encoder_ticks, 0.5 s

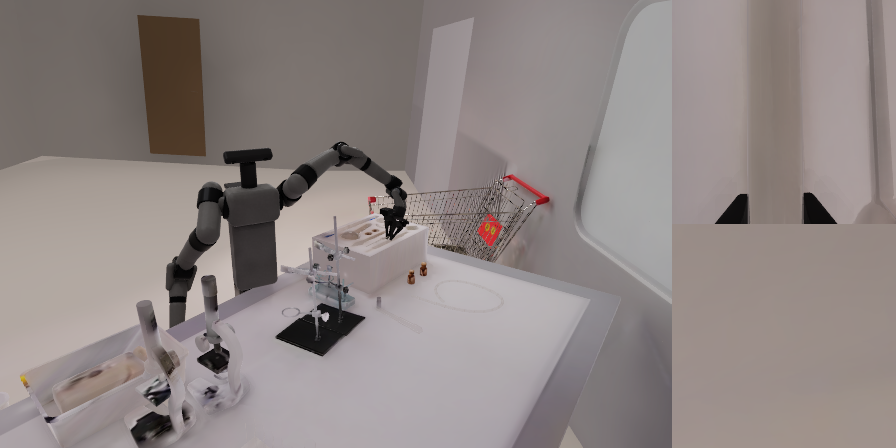R joints 41 32 8 -81 -11 3 -1, 213 -396 -319, 53 -22 -82, 27 -87 41, 89. L joints -37 117 -75 -73 48 -58 -71, 178 546 183, 18 -48 -86, -94 -35 0, 16. Torso joints 626. Base. Camera 1619 -438 874, -84 42 -34, 45 89 0
2514,2413,2141,1123,1926,2082,2041,89,1630,3378,1193,1216,2597,1383,1240,16,626,0,0,2048

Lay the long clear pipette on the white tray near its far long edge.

2514,2413,2141,1123,1926,2082,2041,89,1632,3375,1190,1216,2596,1384,1246,28,626,0,0,2048
